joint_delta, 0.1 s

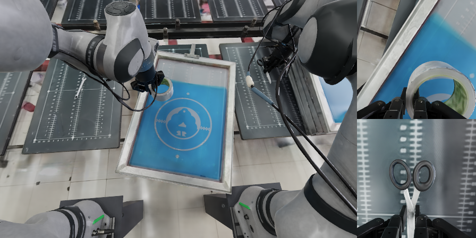R joints 9 39 -30 -104 26 135 -36, 611 -526 52, -1 0 -100, 2 -100 0, 17. L joints -16 11 -12 -133 -3 148 -45, 472 64 119, 3 -9 -100, 34 -94 9, 15. Camera 82 3 703, 40 -7 -92, -8 -100 4

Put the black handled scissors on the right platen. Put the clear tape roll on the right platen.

R484533516519515516501483 L471516490519514506446485
